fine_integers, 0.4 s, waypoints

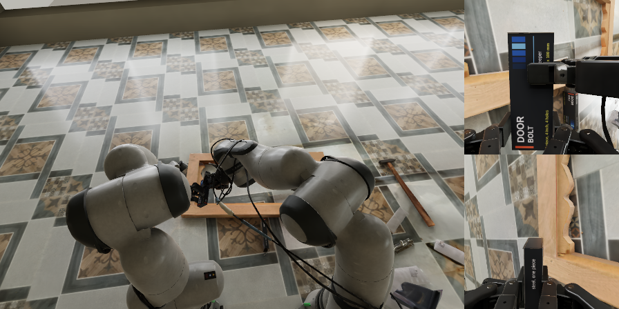R 446 234 155, 0 71 -71, 0 -71 -71, 22. L 386 245 151, 0 -71 -71, -1 -71 71, 52. Camera -127 70 1091, 63 4 -77, 4 -100 -2
44552,23426,15487,-23586,14,19,2203,38622,24457,15056,23538,-73,34,5168

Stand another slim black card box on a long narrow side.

44445,23433,15529,-23586,14,19,2148,38610,24614,15036,23533,-53,-12,8920
